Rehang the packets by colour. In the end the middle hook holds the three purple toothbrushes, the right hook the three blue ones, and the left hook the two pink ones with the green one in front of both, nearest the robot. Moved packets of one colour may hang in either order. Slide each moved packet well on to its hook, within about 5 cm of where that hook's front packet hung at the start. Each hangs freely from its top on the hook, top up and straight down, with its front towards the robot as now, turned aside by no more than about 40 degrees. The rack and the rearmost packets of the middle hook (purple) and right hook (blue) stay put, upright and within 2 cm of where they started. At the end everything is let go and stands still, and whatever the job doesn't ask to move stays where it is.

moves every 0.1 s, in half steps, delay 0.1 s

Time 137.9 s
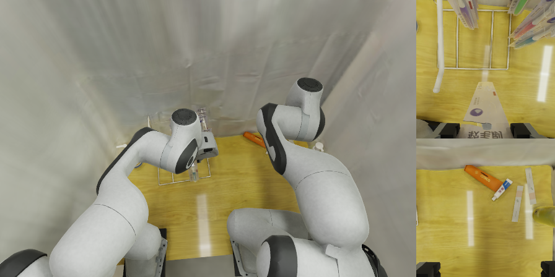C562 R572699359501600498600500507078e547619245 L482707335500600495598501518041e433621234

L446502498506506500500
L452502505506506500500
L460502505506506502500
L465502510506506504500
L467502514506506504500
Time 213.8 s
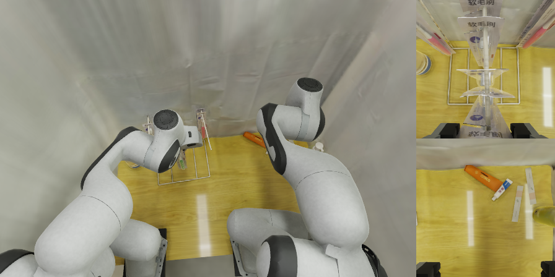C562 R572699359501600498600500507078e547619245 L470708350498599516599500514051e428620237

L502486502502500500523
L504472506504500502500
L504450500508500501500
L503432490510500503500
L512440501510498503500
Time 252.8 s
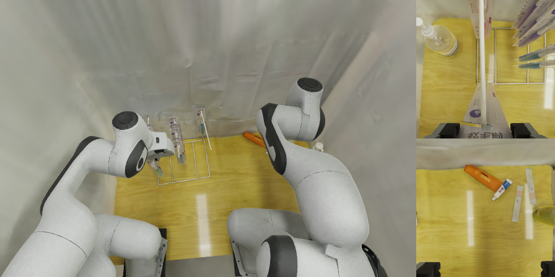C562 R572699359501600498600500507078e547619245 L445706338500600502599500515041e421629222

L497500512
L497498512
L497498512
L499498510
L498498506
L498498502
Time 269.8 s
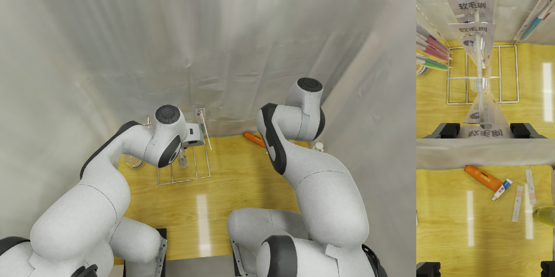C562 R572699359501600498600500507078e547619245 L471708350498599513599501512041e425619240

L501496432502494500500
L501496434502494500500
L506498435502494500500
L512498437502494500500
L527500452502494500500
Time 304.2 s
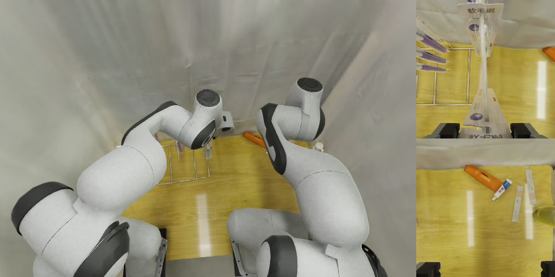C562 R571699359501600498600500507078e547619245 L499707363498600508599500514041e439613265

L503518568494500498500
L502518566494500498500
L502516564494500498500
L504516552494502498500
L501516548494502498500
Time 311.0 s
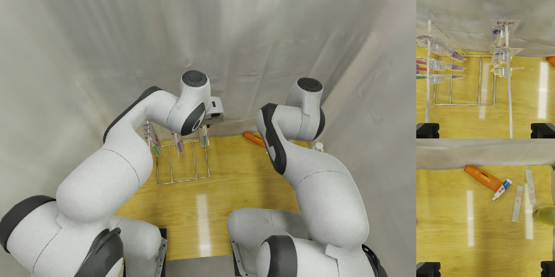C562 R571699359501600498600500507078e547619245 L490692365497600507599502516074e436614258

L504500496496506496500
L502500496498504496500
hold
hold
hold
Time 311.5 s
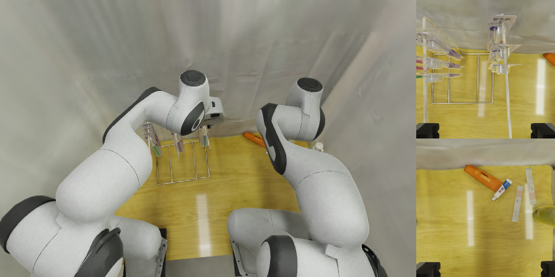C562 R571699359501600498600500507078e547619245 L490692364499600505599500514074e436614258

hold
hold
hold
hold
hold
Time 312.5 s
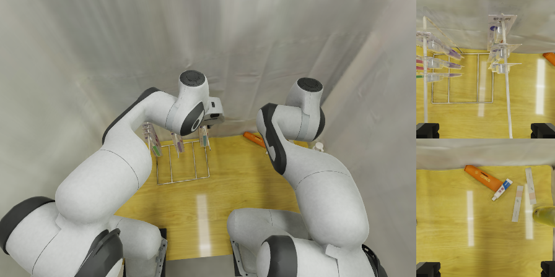C562 R571699359501600498600500507078e547619245 L490692364499600505599500514074e436614258

hold
hold
hold
hold
hold
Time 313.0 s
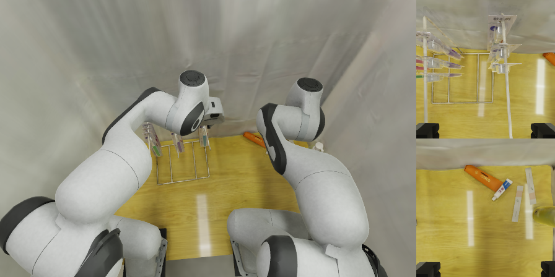C562 R571699359501600498600500507078e547619245 L490692364499600505599500514074e436614258

done
